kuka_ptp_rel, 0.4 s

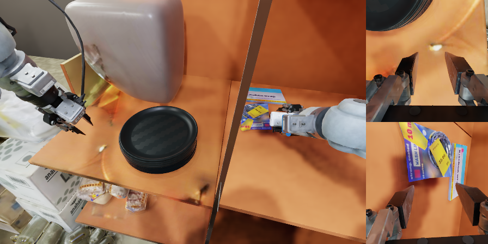R joints -46 -69 18 118 72 -20 -21, 478 -423 102, 75 -30 -59, 55 -22 81, 52. L joints 96 72 -59 -49 -71 -40 88, 600 178 148, 24 -29 -93, -60 71 -37, 32. Camera 115 66 519, 71 -27 -64, -36 -93 0

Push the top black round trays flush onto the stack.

R: PTP_REL {A1 -8.63, A2 -0.43, A3 8.08, A4 -7.28, A5 0.32, A6 4.30, A7 -4.57}
R: GRIP(53.1)
L: PTP_REL {A1 -0.25, A2 0.02, A3 0.61, A4 -0.41, A5 -0.24, A6 -0.17, A7 -0.51}
L: GRIP(31.9)
